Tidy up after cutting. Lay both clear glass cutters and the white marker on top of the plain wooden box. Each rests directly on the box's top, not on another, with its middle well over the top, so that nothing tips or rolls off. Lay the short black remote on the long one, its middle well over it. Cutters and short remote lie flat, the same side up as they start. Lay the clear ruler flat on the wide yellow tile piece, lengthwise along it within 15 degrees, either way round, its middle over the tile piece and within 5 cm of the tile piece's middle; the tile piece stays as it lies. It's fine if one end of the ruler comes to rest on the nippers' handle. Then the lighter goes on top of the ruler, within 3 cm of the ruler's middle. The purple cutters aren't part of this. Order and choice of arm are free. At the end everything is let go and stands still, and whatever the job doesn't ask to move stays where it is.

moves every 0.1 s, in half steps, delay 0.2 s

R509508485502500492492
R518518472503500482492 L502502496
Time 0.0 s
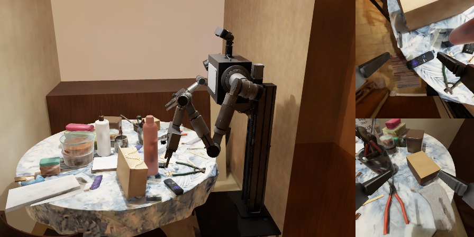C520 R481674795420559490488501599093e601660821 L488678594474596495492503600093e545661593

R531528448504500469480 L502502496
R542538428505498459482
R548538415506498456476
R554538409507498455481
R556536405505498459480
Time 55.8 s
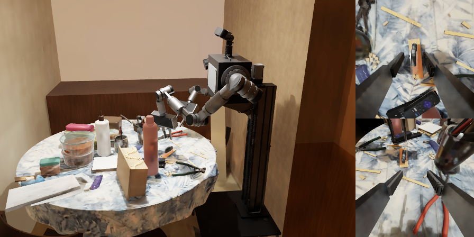C520 R500690748454563437419499559048e594660832 L488696707517595525583500444036e522640640

done
